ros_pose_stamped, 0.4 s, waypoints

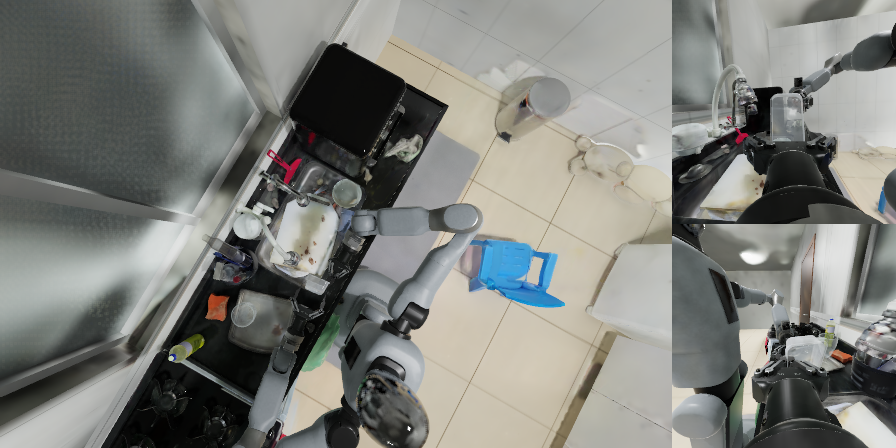R 267 -126 336, 2 98 -22, 100 -2 -1, 3. L 304 -94 290, 10 -99 0, -99 -10 -6, 101. Camera 310 -274 1572, 4 -7 -100, -87 -50 0
right_pose: {position: {x: 0.2672, y: -0.1259, z: 0.3356}, orientation: {x: -0.557, y: -0.545, z: -0.445, w: 0.440}}
right_gripper: {position: 0.0029}
left_pose: {position: {x: 0.3042, y: -0.0937, z: 0.2902}, orientation: {x: 0.512, y: -0.488, z: 0.538, w: 0.459}}
left_gripper: {position: 0.1012}

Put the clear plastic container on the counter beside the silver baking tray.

right_pose: {position: {x: 0.2676, y: -0.1259, z: 0.3357}, orientation: {x: -0.557, y: -0.545, z: -0.447, w: 0.440}}
right_gripper: {position: 0.0000}
left_pose: {position: {x: 0.3062, y: -0.1115, z: 0.2898}, orientation: {x: 0.513, y: -0.487, z: 0.538, w: 0.459}}
left_gripper: {position: 0.1015}
